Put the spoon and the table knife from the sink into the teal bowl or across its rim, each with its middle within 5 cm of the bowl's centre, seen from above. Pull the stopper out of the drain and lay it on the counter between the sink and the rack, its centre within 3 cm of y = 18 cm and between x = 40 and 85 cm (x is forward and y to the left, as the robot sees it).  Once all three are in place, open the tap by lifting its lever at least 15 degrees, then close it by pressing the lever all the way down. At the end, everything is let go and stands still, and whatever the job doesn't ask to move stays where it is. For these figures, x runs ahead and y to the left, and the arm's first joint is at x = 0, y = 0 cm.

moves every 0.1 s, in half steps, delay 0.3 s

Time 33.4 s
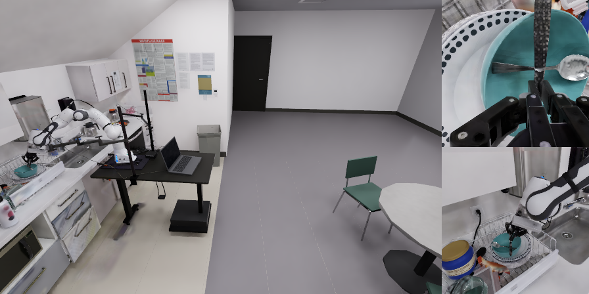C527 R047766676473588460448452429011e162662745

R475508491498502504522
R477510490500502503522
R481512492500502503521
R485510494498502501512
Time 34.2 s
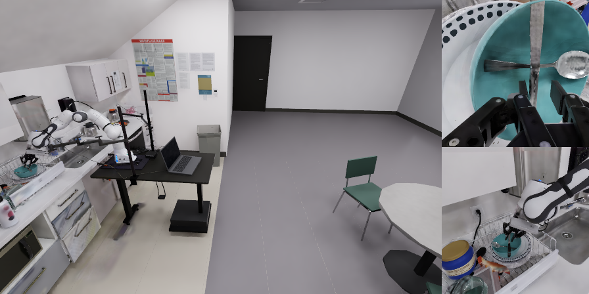C527 R043768675471587460448450430033e160665744

R504496502
R504496502
R506498501
R506498501
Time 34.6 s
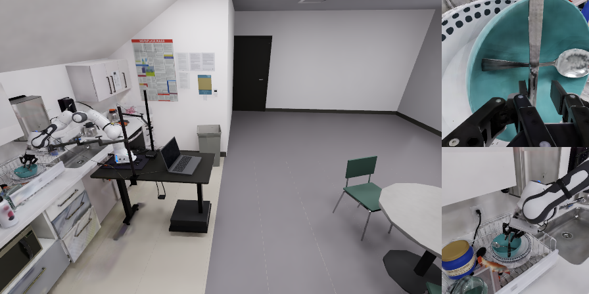C527 R042768675470587460448450431033e159666744

R506498501
R506498501
R506498501
R506498501
R506498501
R506498501
R506498501
R506498501
R506498501
R506498501
R504498502
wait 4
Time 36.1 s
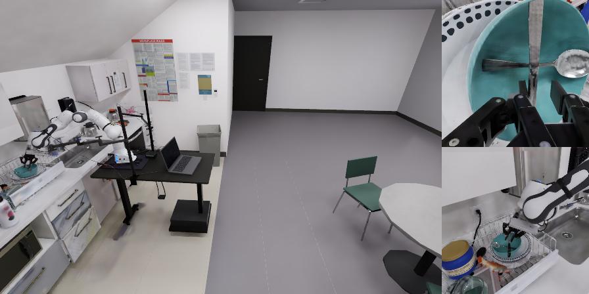C527 R043768675470587460448450430033e160665744

hold
R510472503
R518442504
R542414530
R566394560
R584404599503500498500
